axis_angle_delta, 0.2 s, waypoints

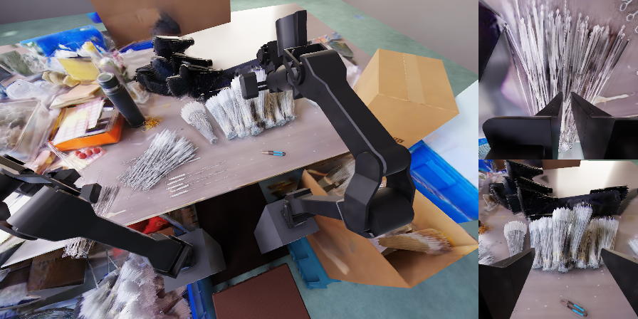R 350 -198 295, 79 -3 -61, -2 -100 2, 86. L 262 476 47, -2 -1 -100, -18 -98 2, 10. Camera -72 29 621, 49 -17 -85, -33 -95 -1

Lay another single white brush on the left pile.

right position: 0.0 0.0 0.0
left position: -0.6 -4.5 2.4; rotation: -0.02 0.02 -1.00 6.7; gripper: 1.1
